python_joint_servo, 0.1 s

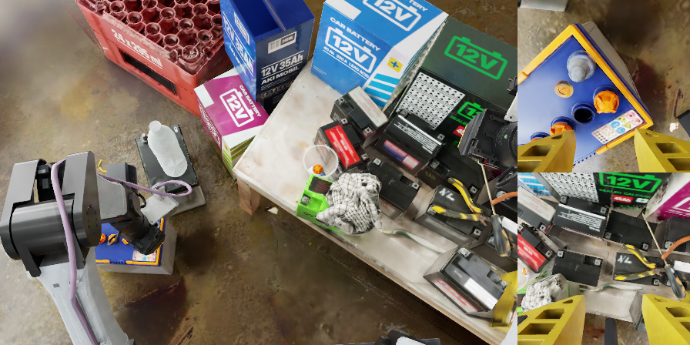R joints -25 84 88 -69 0 0, 301 -351 324, 37 -17 -92, -42 -91 0, 38. L joints 7 133 51 -9 -1 50, 289 248 -74, -1 1 -100, -68 -74 0, 40. Camera 69 0 892, 35 -2 -94, -6 -100 0
right.servo_j([-0.443, 1.474, 1.532, -1.212, -0.008, -0.003])
right.gripper.move(0.038)
left.servo_j([0.120, 2.325, 0.898, -0.156, -0.010, 0.867])
left.gripper.move(0.040)

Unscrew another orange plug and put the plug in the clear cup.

right.gripper.move(0.037)
left.servo_j([0.120, 2.325, 0.901, -0.161, -0.010, 0.869])
